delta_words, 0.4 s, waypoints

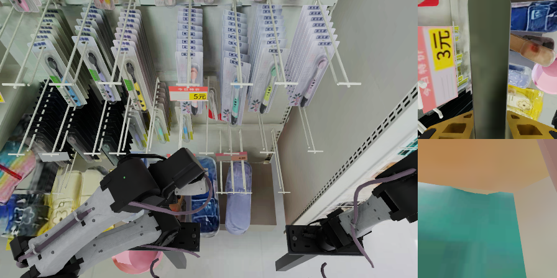R 611 559 431, 5 53 84, 100 -3 -4, 94. L -103 687 281, 2 86 50, 7 50 -86, 18. Camera 1372, -1 87 50, 100 1 0

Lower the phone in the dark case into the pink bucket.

R right 0 L left 96 up 9 near 23 tipnear 9 ccw 21 tipleft 9 close 18
